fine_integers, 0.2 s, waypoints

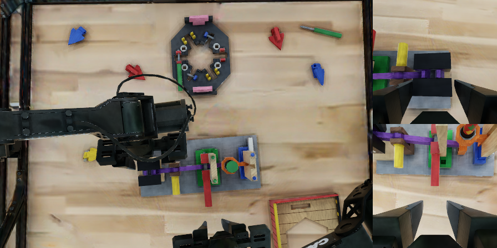R -170 -39 121, 31 14 -94, 11 -99 -11, 33. L -48 108 83, -51 -5 -86, -8 100 -1, 61. Camera 3 -4 870, 5 3 -100, 0 -100 -3
-17037,-3891,12112,-29728,-1304,-4853,3274,-4842,10814,8346,964,-25991,372,6087

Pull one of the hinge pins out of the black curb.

-17146,-4105,12314,-29664,-1326,-4780,3344,-4843,10614,8546,923,-26002,502,5648
